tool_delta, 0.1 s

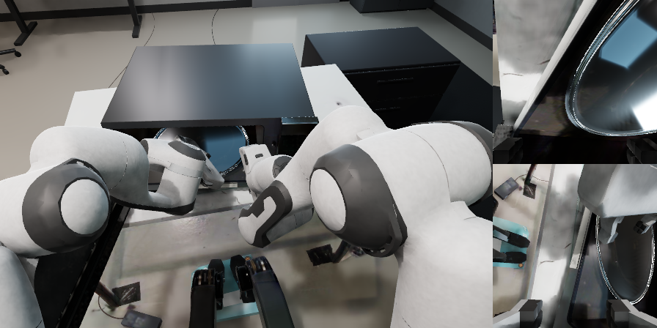R 10 710 583, -28 79 55, -28 -62 74, 48. L -107 731 668, 56 68 47, -57 -10 82, 78. Camera 854, 0 74 68, 100 0 0

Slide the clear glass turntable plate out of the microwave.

R497504517497501496502 L501509516498497499501
